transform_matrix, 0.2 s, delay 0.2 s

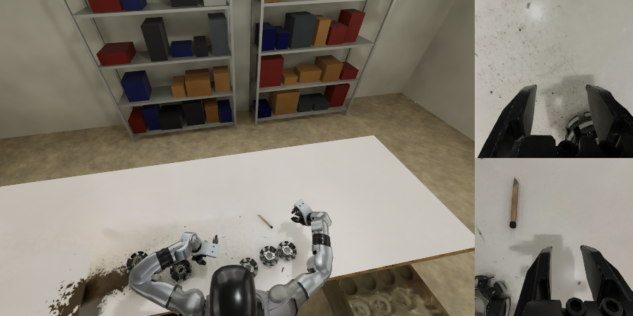R 373 -281 86, 48 42 -77, 64 -77 -1, 28. L 200 129 83, -7 -25 -97, -97 24 0, 46. Camera -101 -18 992, 70 0 -72, -2 -100 -2
right matrix: 0.594 0.642 0.485 0.373 0.488 -0.767 0.417 -0.281 0.639 -0.011 -0.769 0.086; gripper: 0.028
left matrix: -0.230 -0.971 -0.065 0.200 -0.938 0.239 -0.250 0.129 0.259 0.004 -0.966 0.083; gripper: 0.046

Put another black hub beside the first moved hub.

right matrix: 0.597 0.643 0.480 0.373 0.492 -0.766 0.413 -0.289 0.633 -0.011 -0.774 0.086; gripper: 0.027
left matrix: -0.315 -0.945 -0.088 0.199 -0.915 0.327 -0.236 0.230 0.252 0.007 -0.968 0.090; gripper: 0.047
